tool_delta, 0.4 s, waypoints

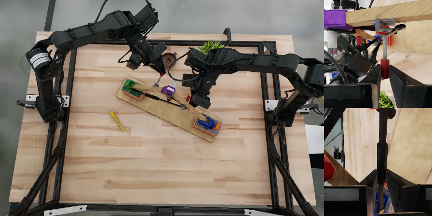R 111 800 192, -41 66 -62, 7 71 70, 13. L 0 727 308, 63 48 -61, -45 87 23, 11. Camera 913, 0 97 23, 100 0 0

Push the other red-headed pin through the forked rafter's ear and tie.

R507500499499500500487 L500500500500500500489
